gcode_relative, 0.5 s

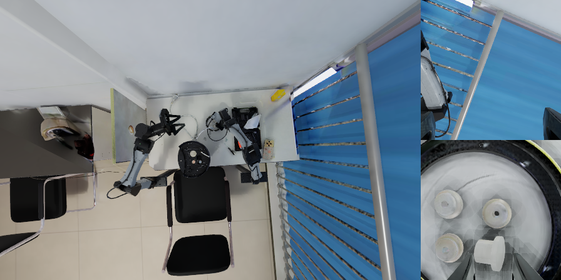R 444 -132 20, 14 37 -92, 79 -60 -12, 27. L 395 86 429, 29 -96 -1, 38 10 92, 76. Camera 249 -73 1207, 5 1 -100, -4 -100 -1

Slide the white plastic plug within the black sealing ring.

T1 G91 G1 X22.6 Y-15.0 Z36.0 A11.8 B4.4 C-1.6 S26.4
T2 G91 G1 X0.0 Y0.0 Z0.0 A0.0 B0.0 C0.0 S76.2
